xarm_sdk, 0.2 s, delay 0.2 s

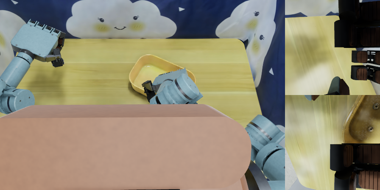R 365 -125 65, -61 -21 -76, -70 58 41, 145, tips -77 -43 123, -129 -208 86, -99 -215 88, -14 -82 62, 5 -92 53. L 507 273 166, 2 16 -99, 100 8 3, 20, tips -72 82 101, -70 109 105, -48 122 106, -12 82 60, 8 91 52. Camera 8 -14 846, 44 -2 -90, -1 -100 1
right.set_servo_cartesian([365.2, -125.0, 65.4, 151.9, -30.5, -114.6])
right.set_gripper_position(850)
right.move_thumb(-77.5, -43.1, 123.5)
right.move_index(-128.6, -208.2, 86.3)
right.move_middle(-99.3, -215.3, 88.3)
right.move_ring(-14.1, -81.7, 62.2)
right.move_little(5.4, -92.3, 53.3)
left.set_servo_cartesian([507.1, 272.6, 165.8, 178.1, -8.9, 95.1])
left.set_gripper_position(118)
left.move_thumb(-71.9, 82.0, 100.5)
left.move_index(-69.8, 108.9, 105.1)
left.move_middle(-48.0, 122.0, 105.9)
left.move_ring(-12.1, 81.9, 59.7)
left.move_little(8.3, 91.3, 52.0)

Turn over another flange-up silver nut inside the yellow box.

right.set_servo_cartesian([362.0, -126.5, 65.4, 151.6, -31.0, -114.4])
right.move_thumb(-77.0, -43.3, 123.3)
right.move_index(-128.5, -208.1, 86.5)
right.move_middle(-99.2, -215.2, 88.5)
right.move_ring(-14.1, -81.4, 61.6)
right.move_little(5.4, -92.1, 52.8)
left.set_servo_cartesian([506.9, 272.4, 165.6, 178.1, -8.9, 95.1])
left.set_gripper_position(124)
left.move_thumb(-72.3, 82.3, 100.3)
left.move_middle(-48.1, 122.2, 106.0)
left.move_ring(-12.1, 82.1, 60.2)
left.move_little(8.3, 91.3, 52.1)
